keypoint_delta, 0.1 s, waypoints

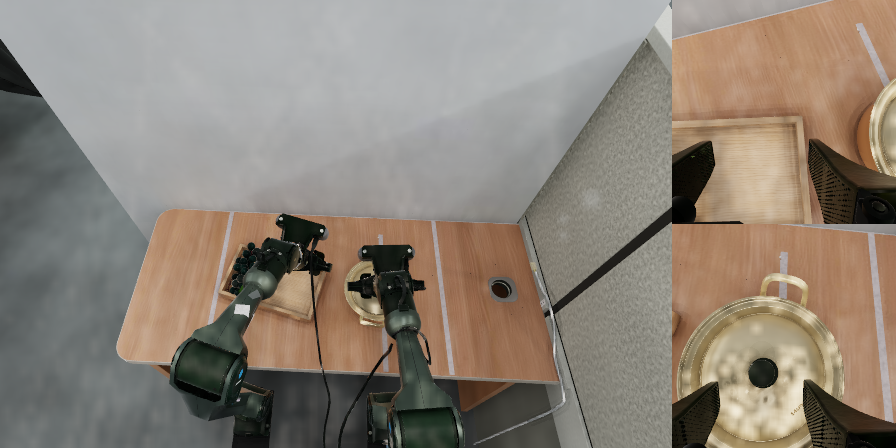R 118 899 412, 0 90 43, 100 -1 2, 57. L -70 894 480, 15 88 45, 95 0 -32, 67. Camera 1033, 1 84 54, 100 -1 0

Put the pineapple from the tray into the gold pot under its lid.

R500485489493502494502503497 L501501499493500503502499499
